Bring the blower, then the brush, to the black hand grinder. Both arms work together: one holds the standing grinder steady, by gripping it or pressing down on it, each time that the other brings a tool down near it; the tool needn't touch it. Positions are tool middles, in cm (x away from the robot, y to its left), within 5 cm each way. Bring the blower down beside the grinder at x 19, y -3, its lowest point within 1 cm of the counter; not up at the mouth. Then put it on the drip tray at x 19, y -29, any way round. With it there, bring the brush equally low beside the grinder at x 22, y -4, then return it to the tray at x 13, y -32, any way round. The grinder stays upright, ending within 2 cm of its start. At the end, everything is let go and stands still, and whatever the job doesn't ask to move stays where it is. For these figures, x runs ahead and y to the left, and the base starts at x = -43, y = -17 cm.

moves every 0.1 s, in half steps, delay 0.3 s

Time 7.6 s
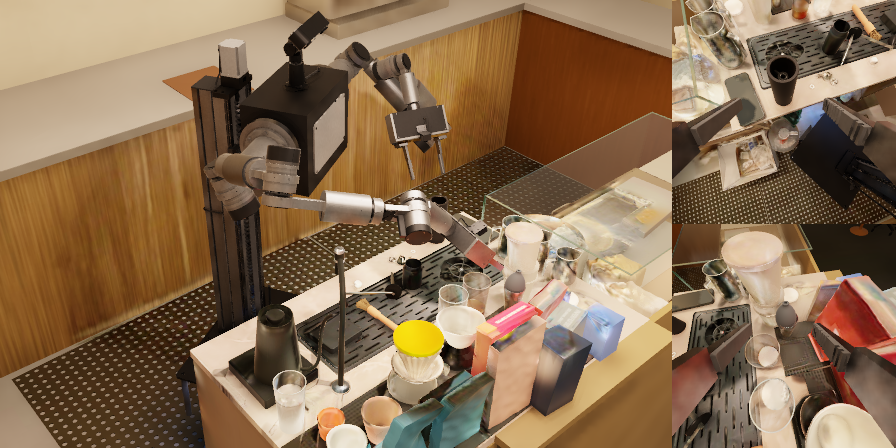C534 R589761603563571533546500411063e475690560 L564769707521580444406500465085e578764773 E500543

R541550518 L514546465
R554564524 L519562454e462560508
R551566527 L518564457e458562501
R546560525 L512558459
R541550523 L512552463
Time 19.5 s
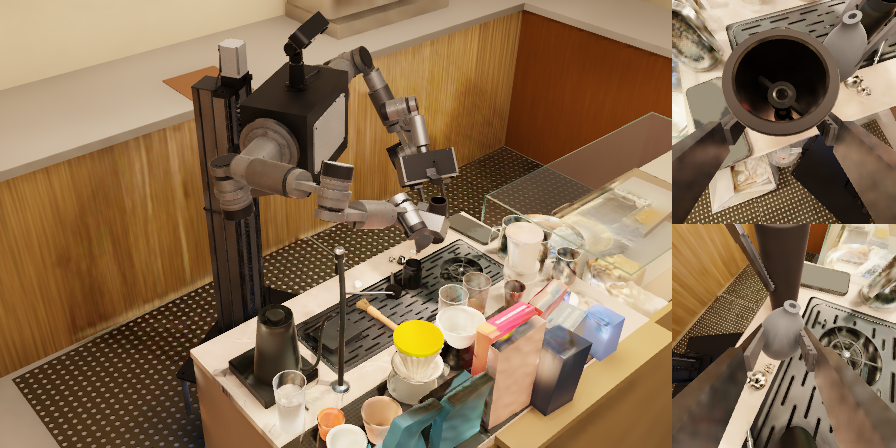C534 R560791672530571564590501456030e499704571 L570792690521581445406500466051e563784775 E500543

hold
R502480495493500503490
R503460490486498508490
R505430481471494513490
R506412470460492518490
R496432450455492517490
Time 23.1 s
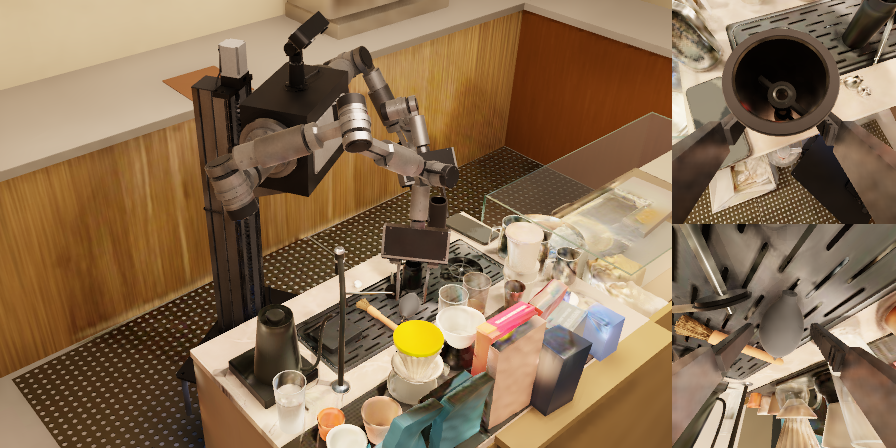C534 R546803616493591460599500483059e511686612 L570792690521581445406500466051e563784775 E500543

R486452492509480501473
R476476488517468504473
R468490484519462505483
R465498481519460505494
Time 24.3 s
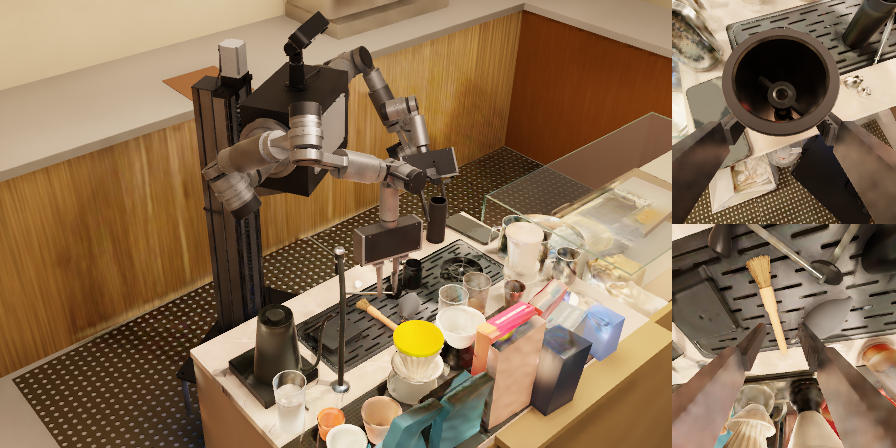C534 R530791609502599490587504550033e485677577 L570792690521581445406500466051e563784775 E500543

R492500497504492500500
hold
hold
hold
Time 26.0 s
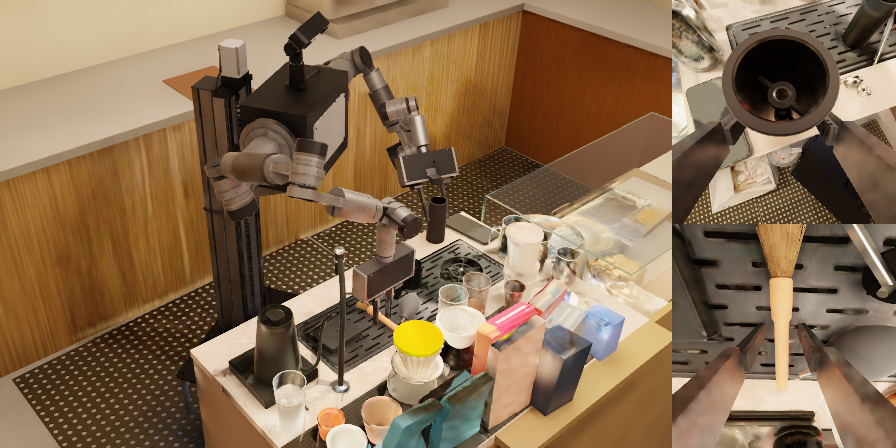C534 R528808606500600501575500566033e486690567 L570792690521581445406500466051e563784775 E500543

R500500500500500500485
R500500500500500500485
R500500500500500500485
hold
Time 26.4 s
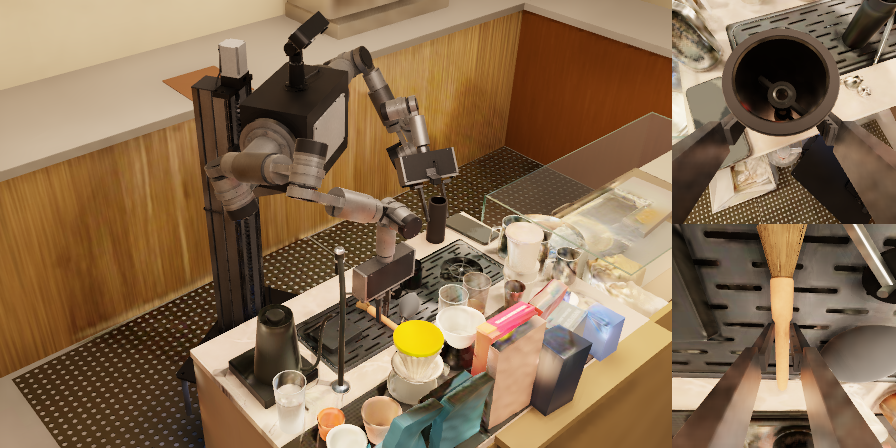C534 R528808606500600501575500566015e485690567 L570792690521581445406500466051e563784775 E500543

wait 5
R500486500
R500470500
R504444505
R506422510
R516424541500504500490
R526432567500508500490
R539452584500510500490
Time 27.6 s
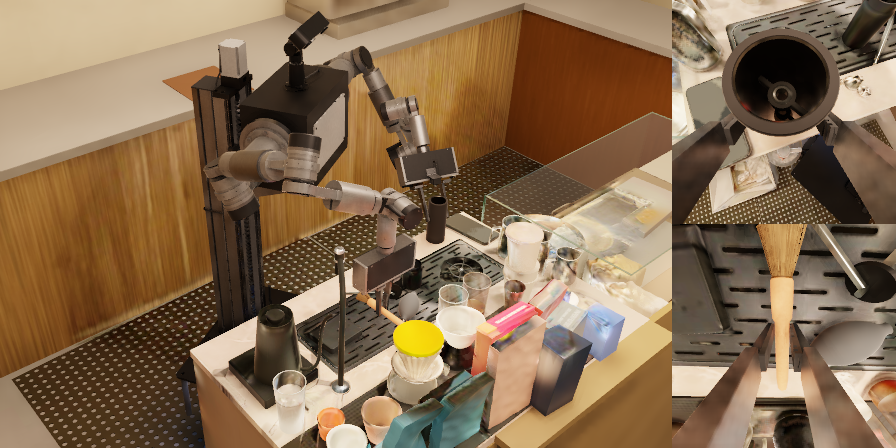C534 R528800606499600500576500565015e484686568 L570792690521581445406500466051e563784775 E500543

R553466591499510498490
R562484594499510498490
R568498594500510500490
R568502594501510502490
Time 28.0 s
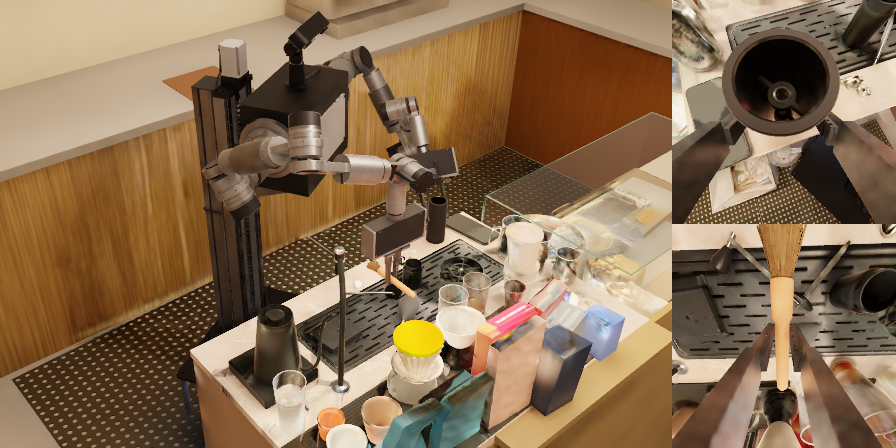C534 R536787620500600500580500560015e488680578 L570792690521581445406500466051e563784775 E500543

R568502594500512500490
R567506594500512500490
R562512594500510500490
R551532594500510500490
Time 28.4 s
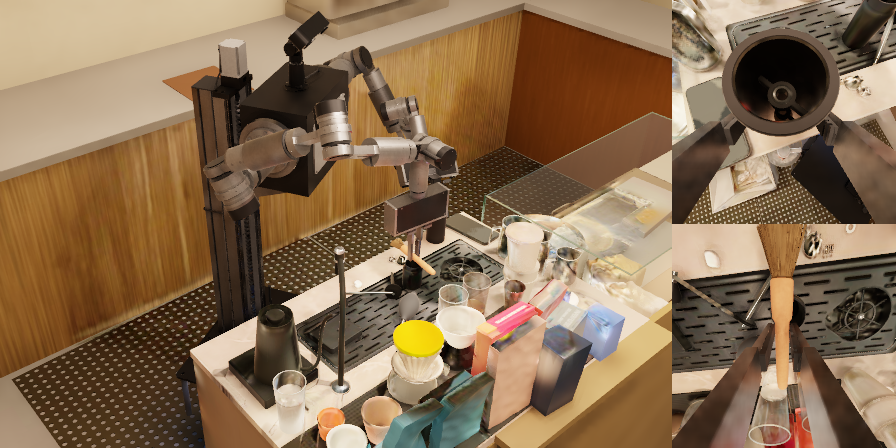C534 R551785639501600500585499553015e503683595 L570792690521581445406500466051e563784775 E500543

R541548594500510500490
R526562572499506503490
R515568550499504503490
R506566526
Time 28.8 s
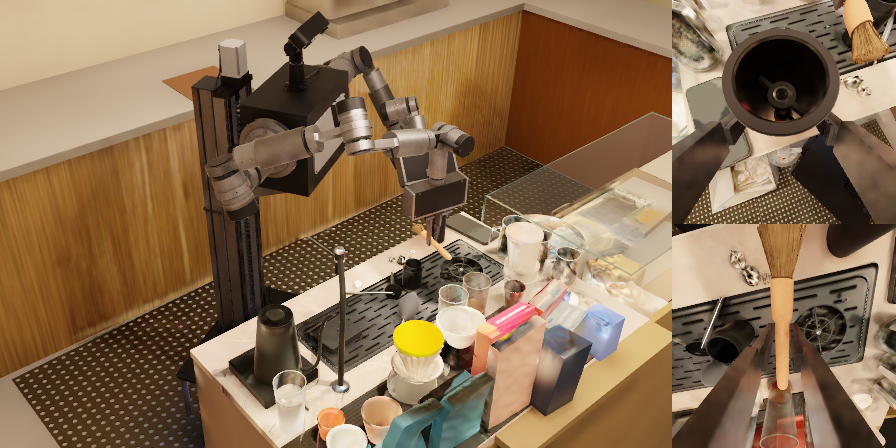C534 R564790659502600501589498545015e513691613 L570792690521581445406500466051e563784775 E500543

R500560506
R498542501
R498524501
R500510500
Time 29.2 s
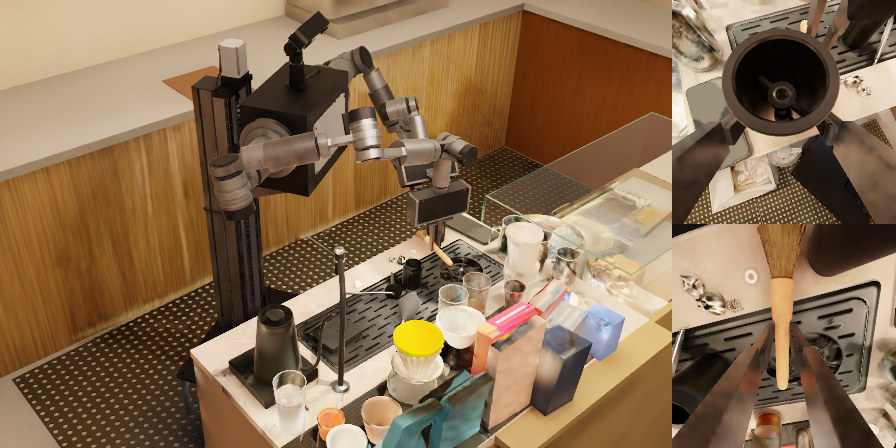C534 R566803668500600500590500543015e519701623 L570792690521581445406500466051e563784775 E500543

hold
hold
hold
R500484500
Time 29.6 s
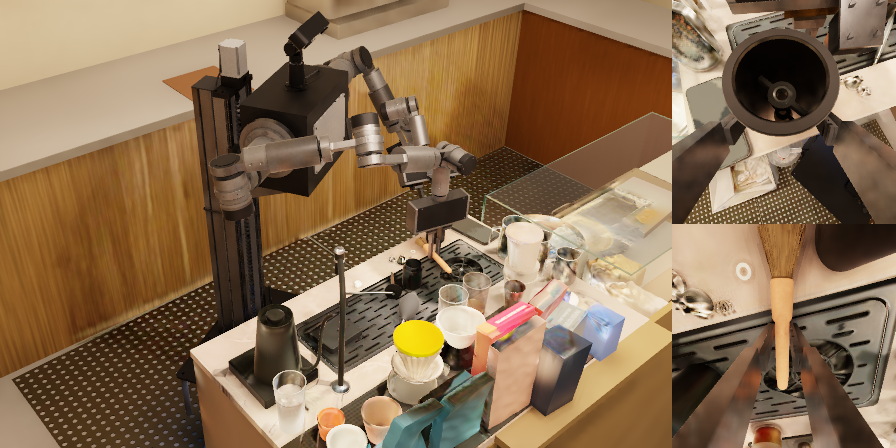C534 R566807668500600500590500543015e519704623 L570792690521581445406500466051e563784775 E500543

R500468500
R496442489
R492424479502498499490
R482424449501494497490
R473432425499492498490
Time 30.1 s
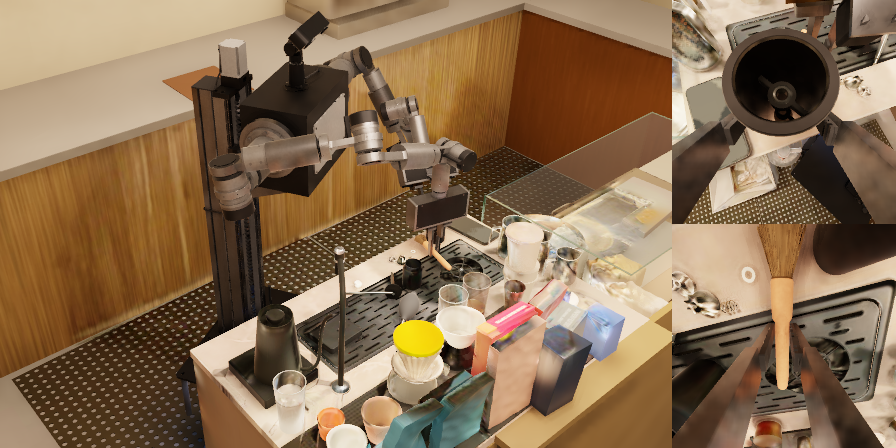C534 R566803668500600500590500543015e518701622 L570792690521581445406500466051e563784775 E500543

R458450413500492500490
R445468412500492500490
R434484412500490500490
R427496412500490500490
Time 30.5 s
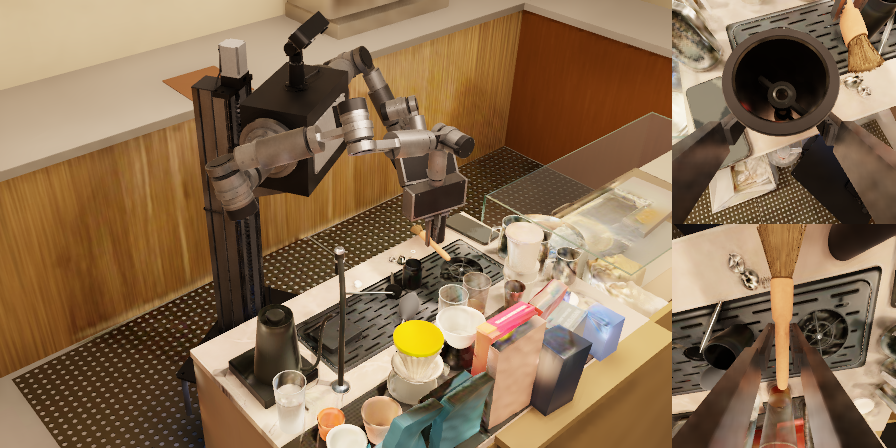C534 R561789656501600500588500547015e512690611 L570792690521581445406500466051e563784775 E500543

R426498413502490499490
R424498414502490499490
R428504412500490500490
R432508413499490498490
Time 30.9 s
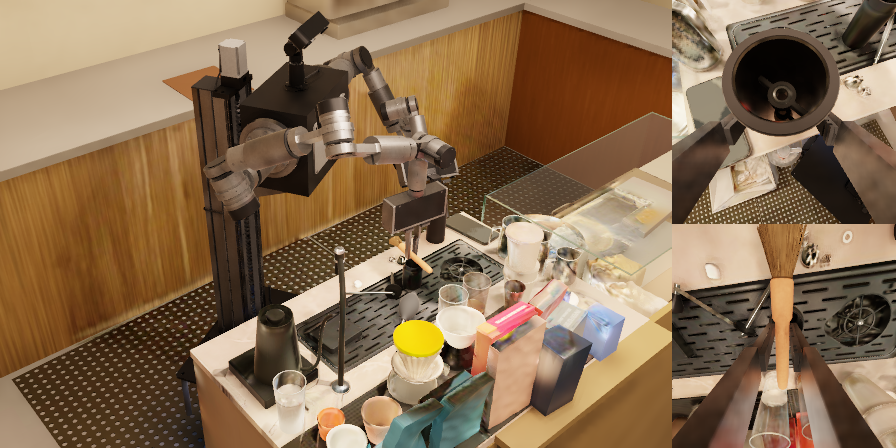C534 R546786638499600500584500554015e501682593 L570792690521581445406500466051e563784775 E500543

R445528412499492498490
R457546410500492500490
R471558432500494500490
R482564453502496499490
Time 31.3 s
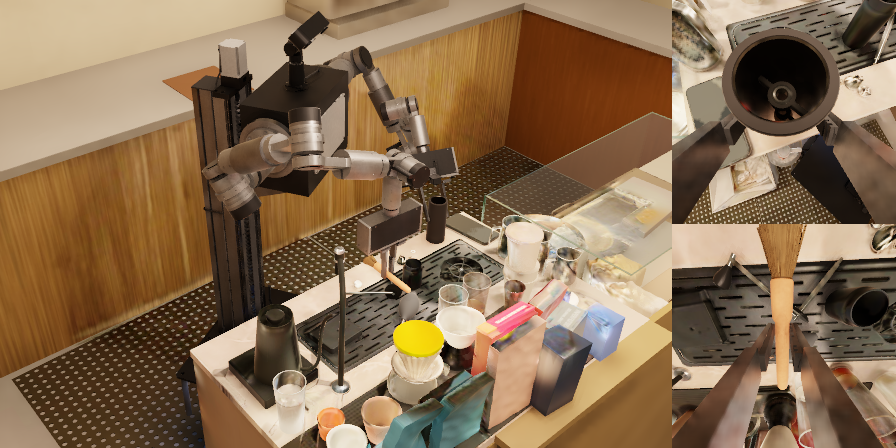C534 R531788619500600500580500560015e486679576 L570792690521581445406500466051e563784775 E500543

R491564478
R496560495
R499540503
R500524500
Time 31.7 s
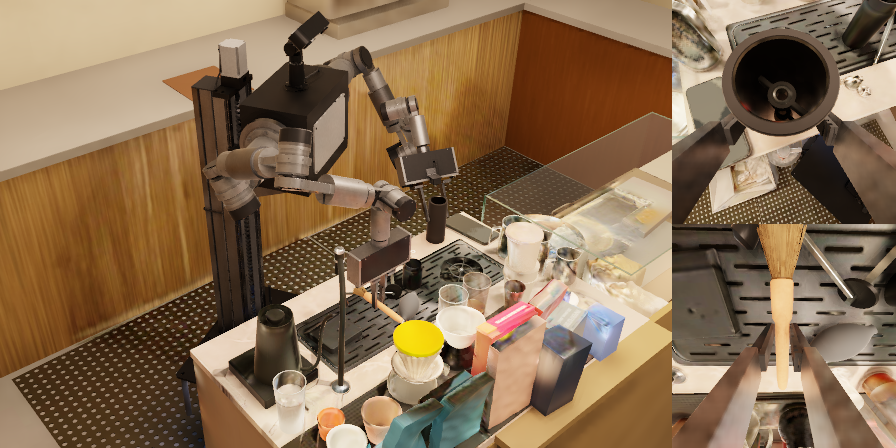C534 R525800606501600501577499564015e480685567 L570792690521581445406500466051e563784775 E500543

R500510500
hold
hold
hold
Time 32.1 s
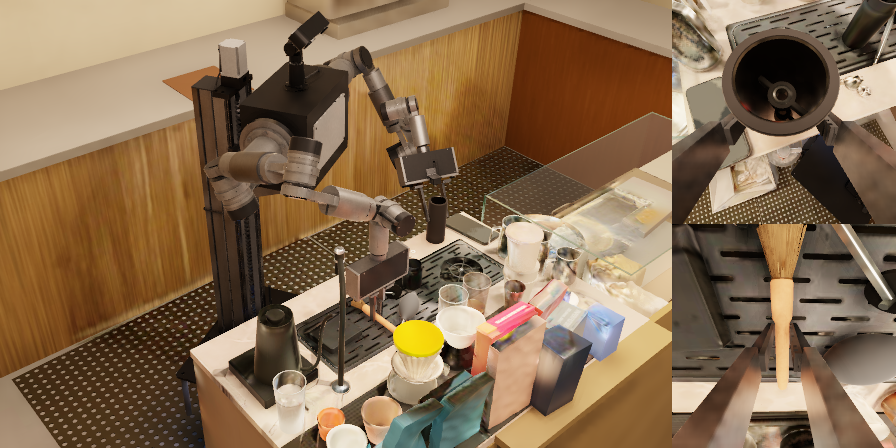C534 R525807606501600501576499564015e483688566 L570792690521581445406500466051e563784775 E500543

R500500500500500500517 L500500500500500500529
R500500500500500500517 L500500500500500500529
R500500500500500500513 L500500500500500500524
R500500500 L500500500500500500511
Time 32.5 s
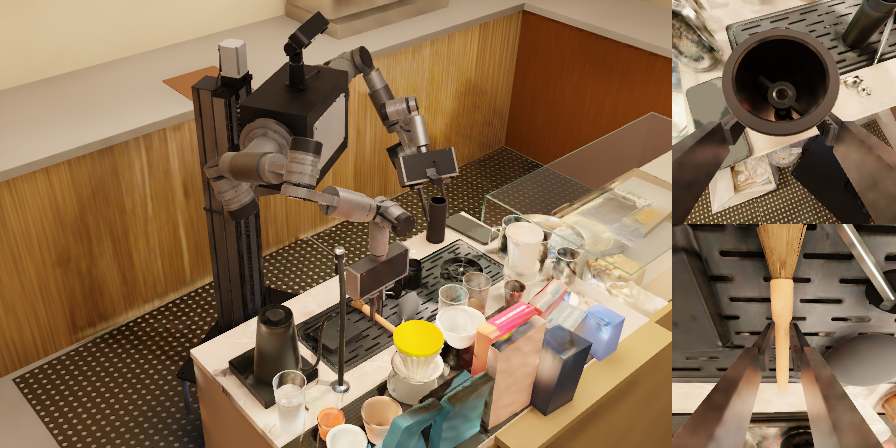C534 R525807606501600501576499564017e483689566 L570792690521581445406500466053e563784775 E500543

hold
hold
hold
R500486500 L497488510
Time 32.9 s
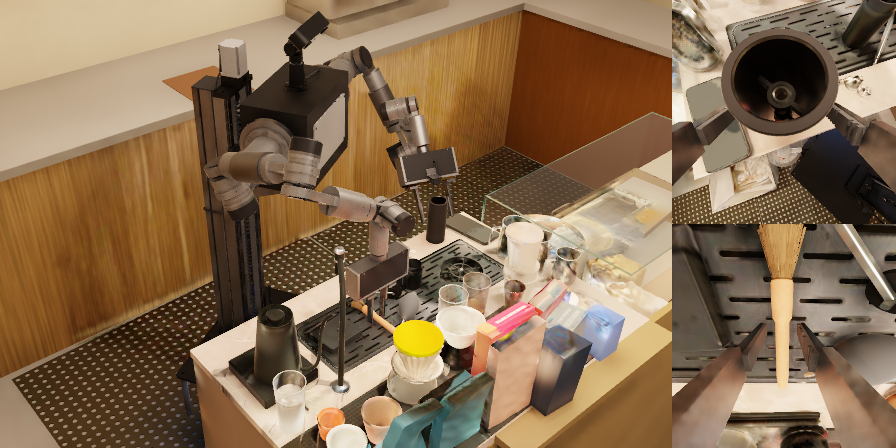C534 R525807606501600501576499564032e483688566 L570792690521581445406500466079e563784774 E500543

R500470500 L493474520
R503440503 L488448535
R505418507 L482430548e498478449
R513404516 L481424550e495470438
R518398525 L478424549
R515424522 L485442538
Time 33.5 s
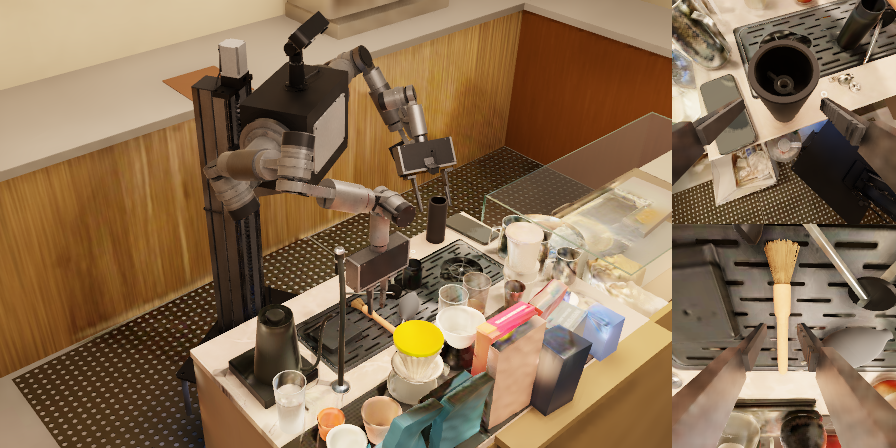C534 R525799606500600501577500564032e480685567 L569784696521581445406501465079e565781771 E500543

R508450516 L490460525
R503478507 L495480510e516478496
R503494503 L498494501e514490509
hold
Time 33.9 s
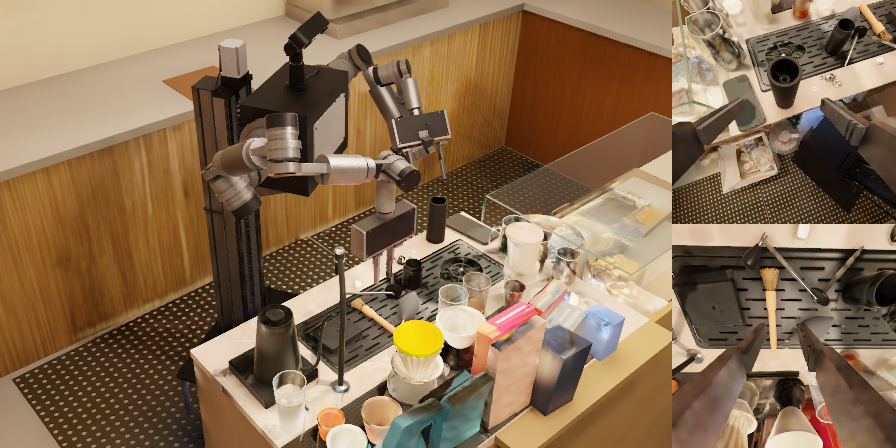C534 R528781610501600501577499564032e476678570 L565771705521581445406501465079e566774760 E500543

hold
hold
hold
hold
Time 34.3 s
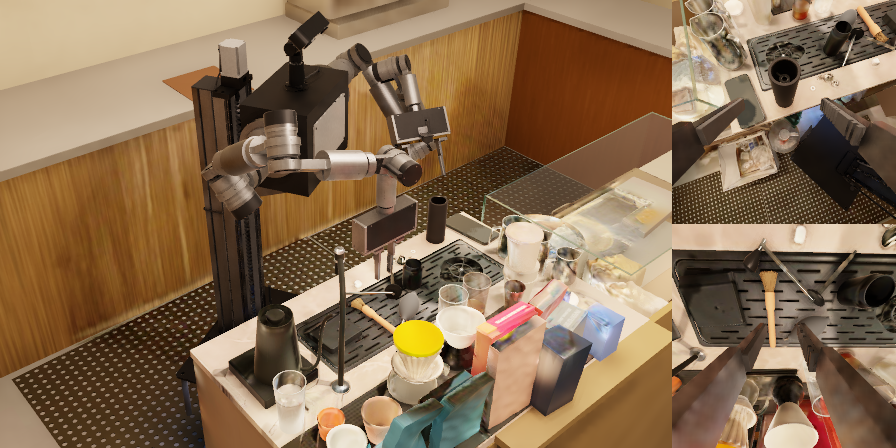C534 R529779611501600501577499564032e476677571 L565769706521581445406501465079e567771760 E500543

hold
hold
hold
hold
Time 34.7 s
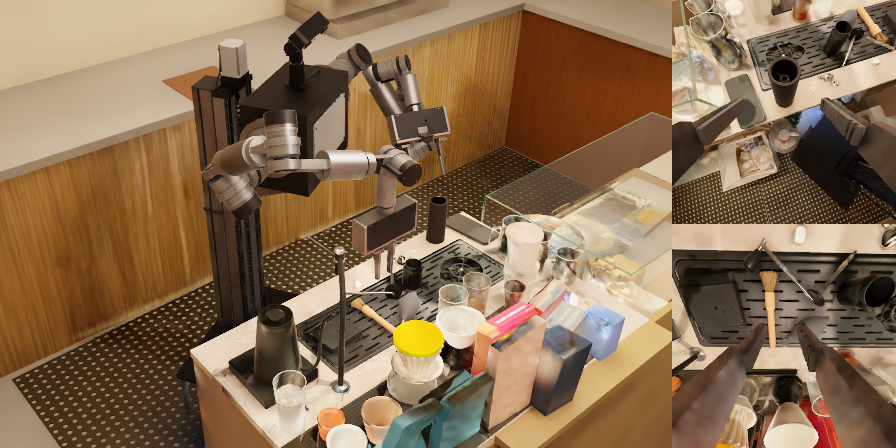C534 R529779611501600501577499564032e476677571 L565769706521581445406501465079e567771760 E500543

hold
hold
hold
hold
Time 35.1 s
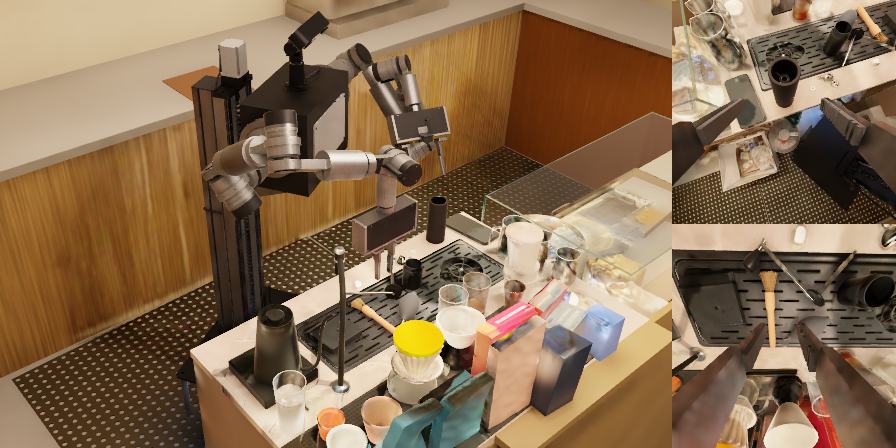C534 R529779611501600501577499564032e476677571 L565769706521581445406500465079e567771760 E500543

done
